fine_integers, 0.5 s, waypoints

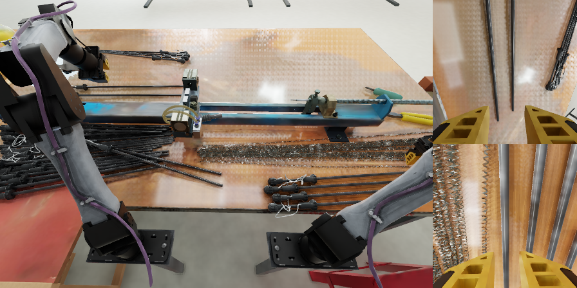R 222 -583 49, 1 1 -100, -99 -11 -1, 17. L 520 417 171, 60 -2 -80, 80 1 60, 28. Camera -82 1 551, 60 2 -80, 2 -100 -1
22238,-58331,4934,-23315,20862,19,1712,51998,41699,17063,18400,18567,5913,2782

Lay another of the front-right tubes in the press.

22483,-58295,3593,-23316,20868,-22,1718,52013,41316,18385,18356,18249,6258,2800
